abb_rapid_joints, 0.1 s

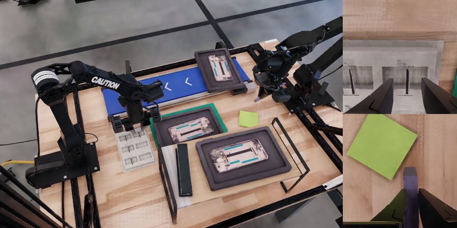R joints -3 57 34 -52 0 -3, 12 -277 95, 1 25 -97, 100 0 1, 9. L joints 14 93 47 -44 0 -76, 50 221 34, -1 0 -100, -2 -100 0, 23. Camera -526 279 894, 57 -19 -80, -32 -95 0
T_ROB_R: MoveAbsJ [-3.1,56.8,33.6,-52.1,-0.2,-3.3], vmax, fine, tool0;
T_ROB_R: g_MoveTo 9.2;
T_ROB_L: MoveAbsJ [13.6,93.0,46.5,-43.8,0.1,-76.4], vmax, fine, tool0;
T_ROB_L: g_MoveTo 22.5;

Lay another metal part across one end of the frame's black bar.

T_ROB_R: g_MoveTo 0.0;
T_ROB_L: MoveAbsJ [13.8,94.0,45.7,-42.0,0.2,-76.2], vmax, fine, tool0;
T_ROB_L: g_MoveTo 23.0;
